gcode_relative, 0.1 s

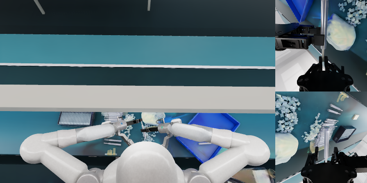R 284 -23 210, 10 66 -74, -35 72 60, 41. L 345 8 221, 37 -74 -56, 8 62 -78, 6. Camera 67 26 1244, 43 0 -90, 1 -100 0

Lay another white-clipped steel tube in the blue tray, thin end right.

T1 G91 G1 X0.0 Y0.0 Z0.0 A0.0 B0.0 C0.0 S41.5
T2 G91 G1 X-0.6 Y-0.2 Z-0.6 A0.2 B-0.1 C0.1 S0.0
